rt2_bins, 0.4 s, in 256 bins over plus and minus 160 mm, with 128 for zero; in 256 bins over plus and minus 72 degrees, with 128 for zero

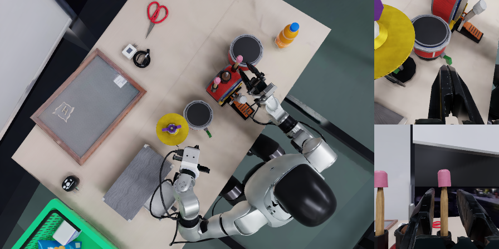R 346 -179 214, 85 4 53, 4 -100 0, 30. L 252 114 163, 38 -69 -62, -80 -58 15, 0. Camera 257 149 1194, 7 -6 -100, -66 -75 0

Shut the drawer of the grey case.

0 128 128 128 128 128 128 161 85 180 99 128 129 163 255
